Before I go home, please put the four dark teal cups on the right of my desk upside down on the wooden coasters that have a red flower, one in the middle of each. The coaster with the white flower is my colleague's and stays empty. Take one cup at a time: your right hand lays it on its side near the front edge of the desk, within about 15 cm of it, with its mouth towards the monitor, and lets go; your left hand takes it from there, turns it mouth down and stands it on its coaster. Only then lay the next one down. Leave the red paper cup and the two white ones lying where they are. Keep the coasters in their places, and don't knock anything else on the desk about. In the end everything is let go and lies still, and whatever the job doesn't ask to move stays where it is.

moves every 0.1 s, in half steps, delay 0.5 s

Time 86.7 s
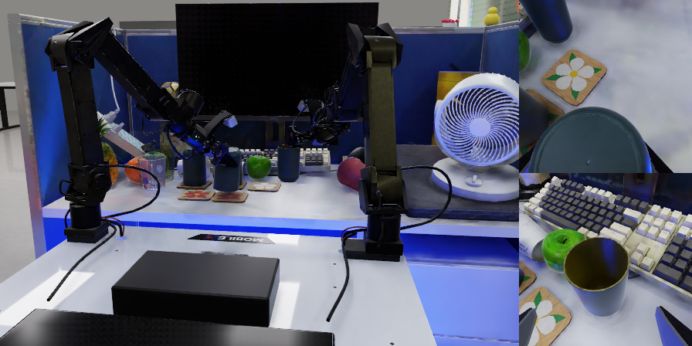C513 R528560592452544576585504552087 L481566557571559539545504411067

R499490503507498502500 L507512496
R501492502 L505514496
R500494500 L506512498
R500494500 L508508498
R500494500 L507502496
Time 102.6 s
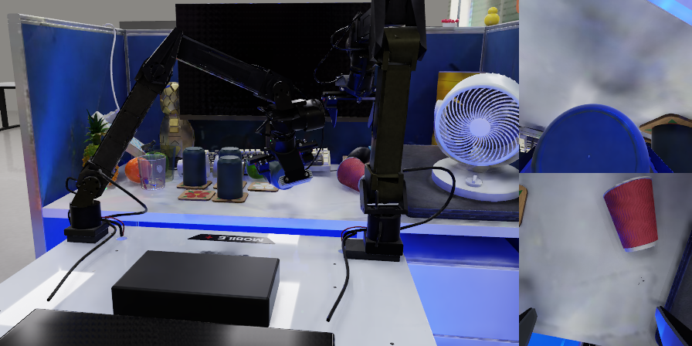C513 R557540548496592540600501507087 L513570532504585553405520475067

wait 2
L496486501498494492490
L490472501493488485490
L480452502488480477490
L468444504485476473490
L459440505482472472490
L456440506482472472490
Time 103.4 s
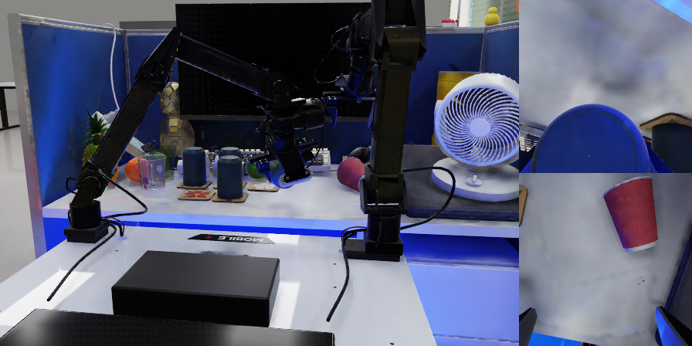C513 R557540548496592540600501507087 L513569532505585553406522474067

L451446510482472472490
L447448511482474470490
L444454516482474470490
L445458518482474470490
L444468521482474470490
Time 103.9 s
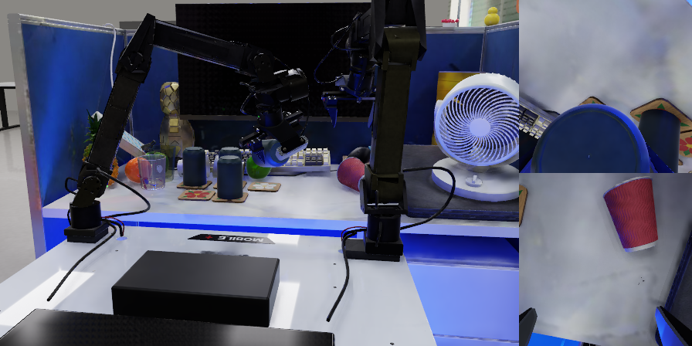C513 R557540548496592540600501507087 L507553534515587547420538455067

L442474523482474470490
L465486516487484479490
L466494519487484479490
L458498526486482475490
L466496524489484480490
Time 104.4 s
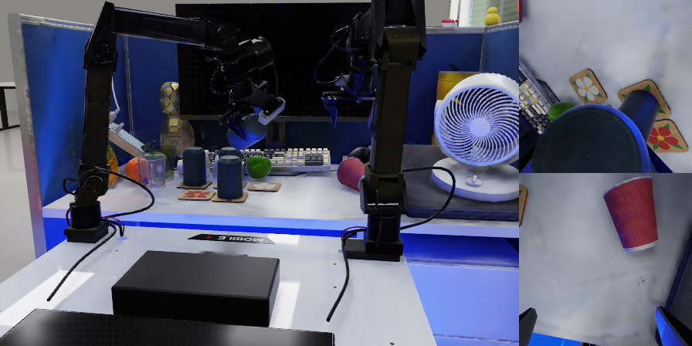C513 R557540548496592540600501507087 L494541539525587542440548436067

L468500525491484478490
L461512528487482473490
L468508525489486478490
L473510526490486476490
L466520530486484471490
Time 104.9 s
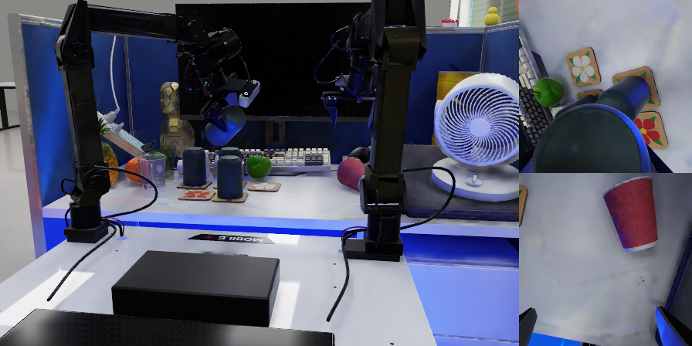C513 R557540548496592540600501507087 L481537545532586539462550422067

L471518526489486478490
L477522526490486476490
L471532528488482470490
L478524524491486478490
L489526518492488475490
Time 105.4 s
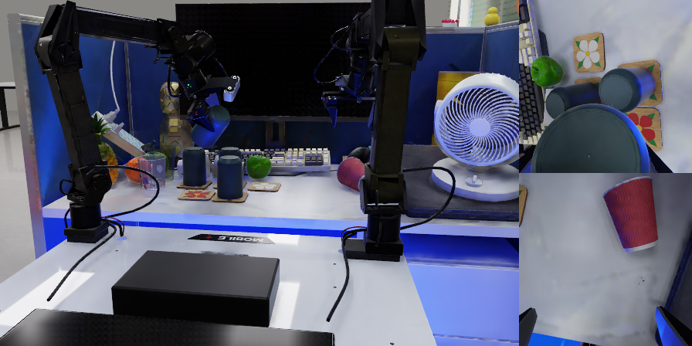C513 R557540548496592540600501507087 L470539551540583538482548414067

L491536518489484468490
L487548519486476465490
L495544518486476463490
L504536513488476462490
L508536510488476462490
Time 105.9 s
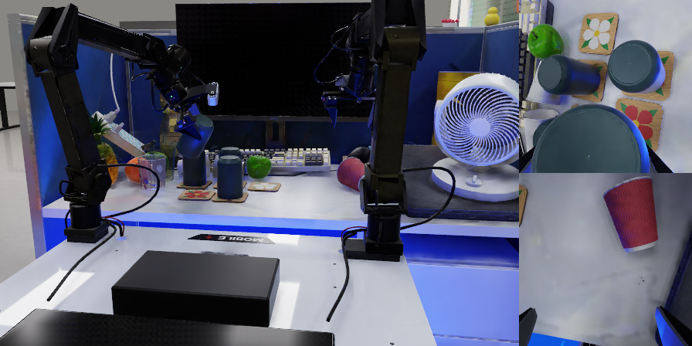C513 R557540548496592540600501507087 L461545557547579539503542409067

L511532507488476462490
L509528508488474462490
L510522505488474462490
L510520505488476462490
L510516505489480466490
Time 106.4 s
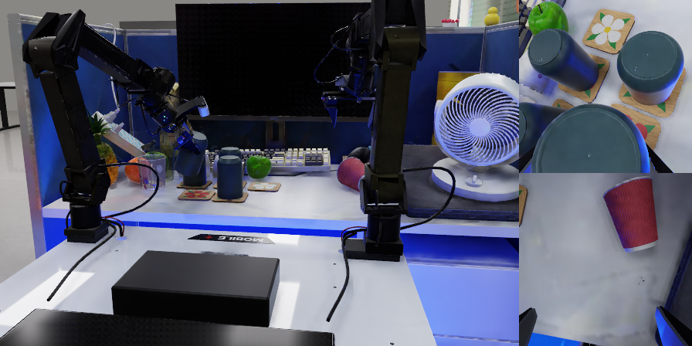C513 R557540548496592540600501507087 L457558560557571542533527410067

L510516505491484471490
L509510503494492481490
L509508501499498490490
L506510500500502494490
L506512498
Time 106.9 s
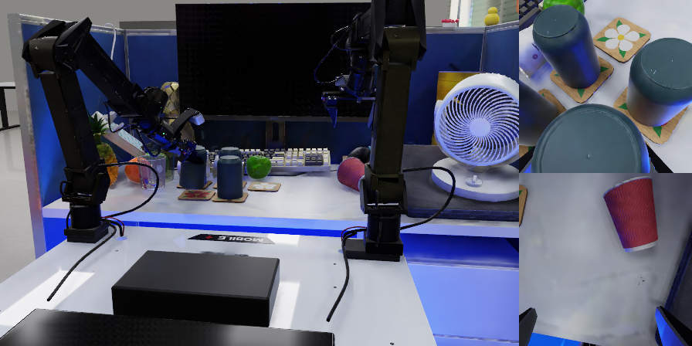C513 R557540548496592540600501507087 L457565561563560549557507418067

L506512500
L508512499501504496490
L508512498
L508512498
L508506499501504496490
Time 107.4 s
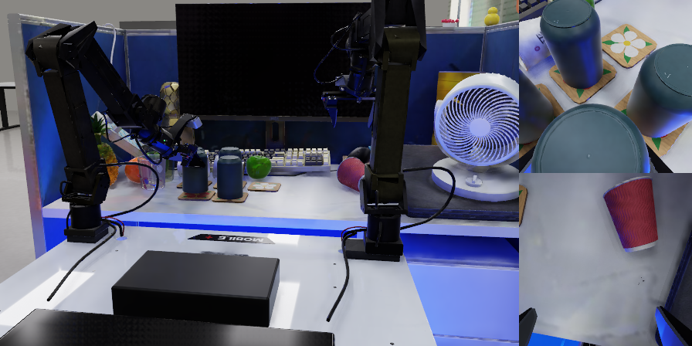C513 R557540548496592540600501507087 L457568561564558551562501421067

L508502498
L505504496
L505504496
L505502496
L505502496
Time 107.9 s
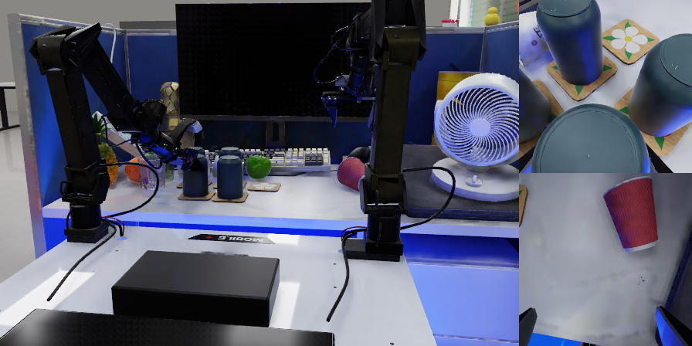C513 R557540548496592540600501507087 L458570562564557551562501421067

L505502496
L503502497
hold
hold
hold
L499502498500502500515
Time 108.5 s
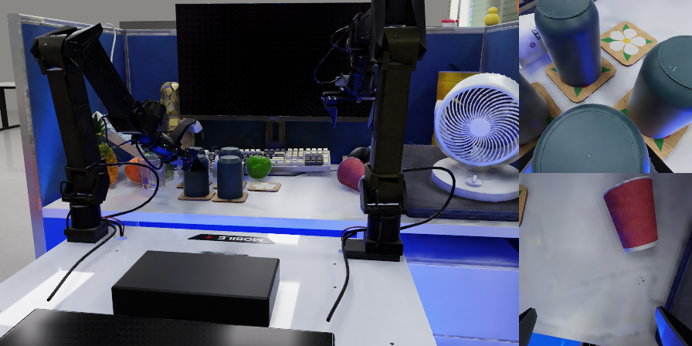C513 R557540548496592540600501507087 L458570562565556551561500421067

L500500500500500500515
L498500501500500500511
hold
L493490498
L487480492
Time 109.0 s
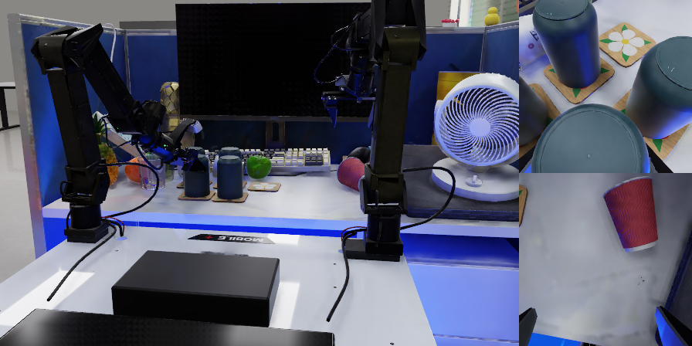C513 R557540548496592540600501507087 L458570561566556550560500420069

L478464484
L472452478
L466442473
L465440469
L465438469499502503507
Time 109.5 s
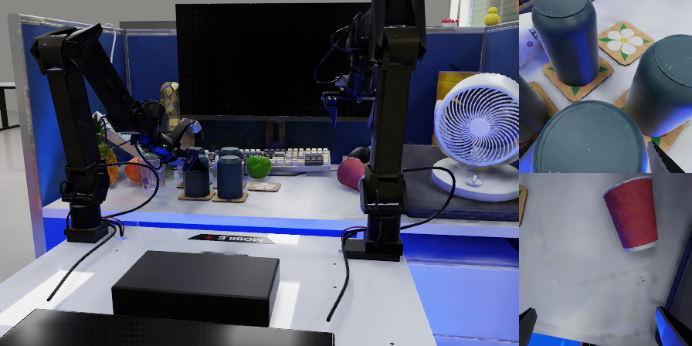C513 R557540548496592540600501507087 L458570561566556550561499421080

L467438469497502503507
L474450473497502503505
L480464477
L489482487
L496492493
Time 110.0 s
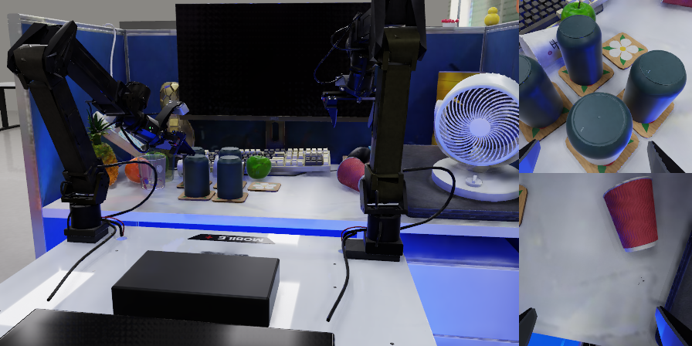C513 R557540548496592540600501507087 L449555555566555551561500421082

hold
L500496500
L502496499
L502496499
L500496500
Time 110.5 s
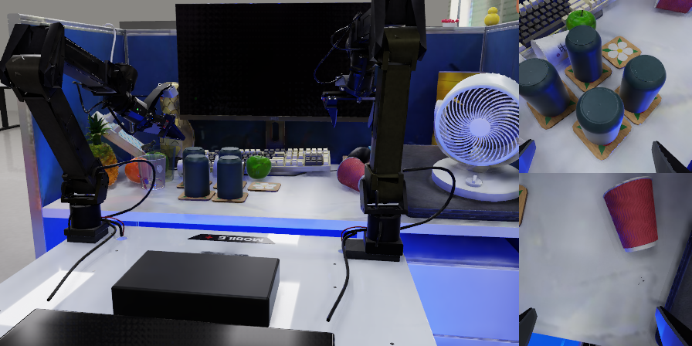C513 R557540548496592540600501507087 L445547552565557550561500421086

hold
hold
hold
hold
hold
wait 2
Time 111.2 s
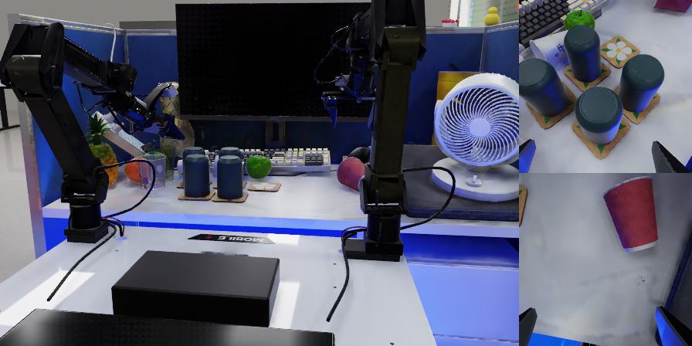C513 R557540548496592540600501507087 L445547551566557550560500420086

hold
hold
hold
hold
hold
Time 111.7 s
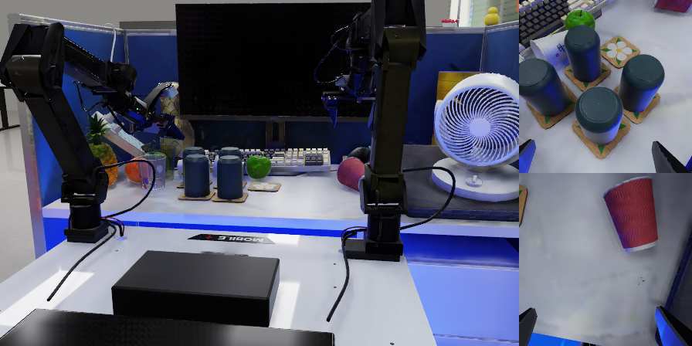C513 R557540548496592540600501507087 L445547551566557550561500420086

hold
hold
hold
hold
hold
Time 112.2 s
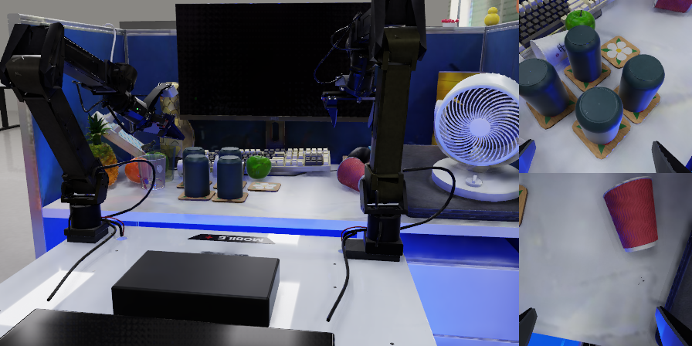C513 R557540548496592540600501507087 L445547551566557550561500420086

done
